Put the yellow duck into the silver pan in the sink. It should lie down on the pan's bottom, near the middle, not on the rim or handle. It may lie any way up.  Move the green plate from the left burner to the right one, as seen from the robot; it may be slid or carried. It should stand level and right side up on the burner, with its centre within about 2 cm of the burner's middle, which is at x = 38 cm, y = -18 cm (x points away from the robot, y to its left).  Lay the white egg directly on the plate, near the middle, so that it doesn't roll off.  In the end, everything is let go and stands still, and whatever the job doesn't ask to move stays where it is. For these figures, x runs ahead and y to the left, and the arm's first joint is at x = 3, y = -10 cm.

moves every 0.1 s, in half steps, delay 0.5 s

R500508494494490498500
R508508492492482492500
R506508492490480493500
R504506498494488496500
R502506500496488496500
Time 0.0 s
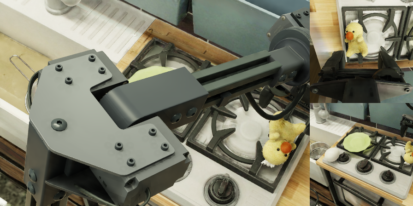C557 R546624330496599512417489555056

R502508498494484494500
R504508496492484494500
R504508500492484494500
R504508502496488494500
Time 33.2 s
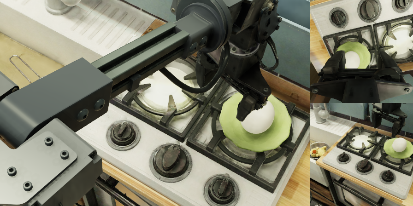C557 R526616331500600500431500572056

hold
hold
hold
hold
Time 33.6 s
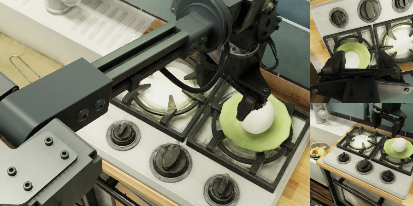C557 R526616331500600500431500572056

done
